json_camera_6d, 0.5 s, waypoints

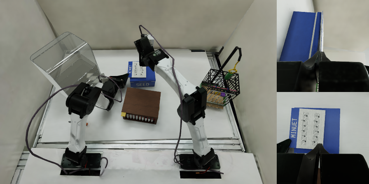R 39 -176 873, -3 -33 94, 100 -4 2, 0. L -79 -109 980, 31 -78 54, -1 -57 -82, 2. Camera 882, -1 -50 -87
{"right": {"position": [0.039, -0.176, 0.873], "rotation": [-0.031, -0.943, -0.333, 0.999, -0.039, 0.016], "gripper": 0.000}, "left": {"position": [-0.079, -0.109, 0.980], "rotation": [-0.951, -0.245, 0.188, -0.013, -0.575, -0.818], "gripper": 0.002}}

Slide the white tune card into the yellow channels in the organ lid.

{"right": {"position": [0.039, -0.175, 0.877], "rotation": [-0.035, -0.945, -0.325, 0.999, -0.042, 0.013], "gripper": 0.000}, "left": {"position": [-0.080, -0.108, 0.967], "rotation": [-0.950, -0.252, 0.182, 0.015, -0.623, -0.782], "gripper": 0.000}}
